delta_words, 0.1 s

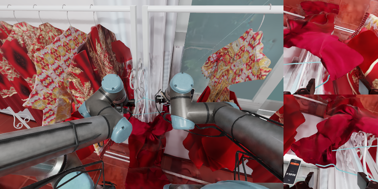R 122 539 550, -2 83 55, -100 -3 0, 78. L -128 570 551, -2 89 45, -100 -2 0, 79. Camera 1853, -3 65 76, 100 4 0

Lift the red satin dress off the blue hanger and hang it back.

R up 2 near 1 tipaway 0 open 1 L left 1 up 3 near 1 tipaway 0 close 1
